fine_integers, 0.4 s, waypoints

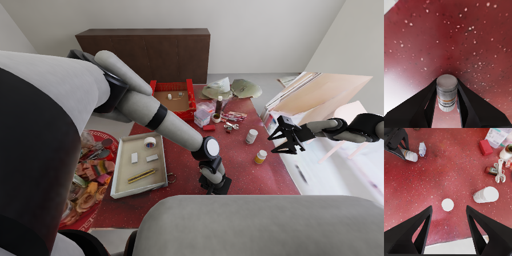R 402 -273 127, 11 63 -77, 99 -17 0, 62. L 262 -23 18, 1 0 -100, 50 86 0, 33. Base. Camera 65 59 575, 69 0 -72, 0 -100 0
40223,-27348,12697,-19865,-16767,-7295,6212,26181,-2330,1809,8150,30274,-35,3318,0,0,0

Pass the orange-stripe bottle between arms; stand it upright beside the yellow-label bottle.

40190,-26580,12935,-20237,-16242,-6454,6316,26345,-2343,3032,7942,30313,-130,0,0,0,-6
